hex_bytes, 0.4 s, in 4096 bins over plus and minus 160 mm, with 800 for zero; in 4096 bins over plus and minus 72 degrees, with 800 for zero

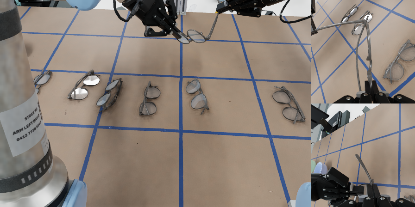R 177 308 651, -65 60 47, 71 70 9, 3. L 66 389 655, 74 67 -3, -51 54 -67, 4. Camera 572, 1 72 70, 100 -1 0

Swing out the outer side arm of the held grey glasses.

7D38057C08007F880BC668037FE8037FD80083BFFA
